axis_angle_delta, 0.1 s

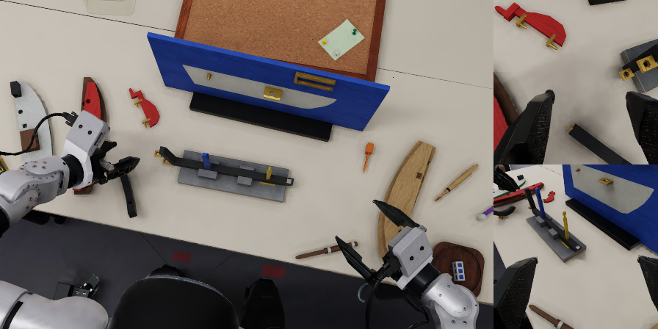R 238 -201 145, 58 78 -25, 80 -60 -3, 80. L 293 208 69, 56 -42 -71, -38 -89 23, 54. Camera 82 -54 940, 26 5 -96, 20 -98 0

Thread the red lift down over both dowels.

right position: 0.2 -1.5 1.7; rotation: 0.32 -0.76 -0.56 4.6; gripper: 8.2
left position: 2.6 5.1 -0.5; rotation: 0.40 0.74 0.54 20.8; gripper: 5.3
